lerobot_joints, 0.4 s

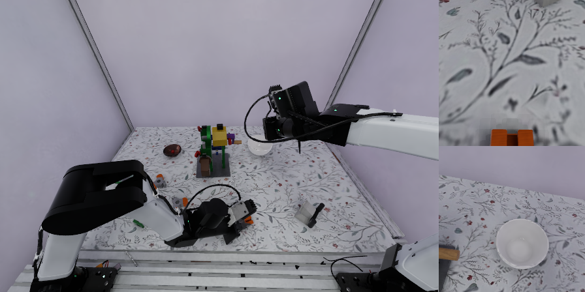R joints 43 89 77 -24 31 13, 391 -162 273, 84 9 -54, 17 -98 10, 48. L joints -70 126 51 45 -2 3, 177 -74 17, 32 -80 -50, -94 -34 -4, 26. Camera -74 2 598, 74 3 -67, 2 -100 -2
{"right_j1.pos": 42.8, "right_j2.pos": 89.2, "right_j3.pos": 76.7, "right_j4.pos": -23.7, "right_j5.pos": 31.3, "right_j6.pos": 13.4, "right_grip.pos": 51, "left_j1.pos": -70.4, "left_j2.pos": 125.7, "left_j3.pos": 50.9, "left_j4.pos": 45.3, "left_j5.pos": -1.6, "left_j6.pos": 2.9, "left_grip.pos": 27}

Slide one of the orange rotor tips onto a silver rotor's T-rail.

{"right_j1.pos": 42.8, "right_j2.pos": 89.2, "right_j3.pos": 76.7, "right_j4.pos": -23.7, "right_j5.pos": 31.4, "right_j6.pos": 13.4, "right_grip.pos": 52, "left_j1.pos": -70.2, "left_j2.pos": 119.7, "left_j3.pos": 50.4, "left_j4.pos": 39.2, "left_j5.pos": -1.7, "left_j6.pos": 3.6, "left_grip.pos": 0}
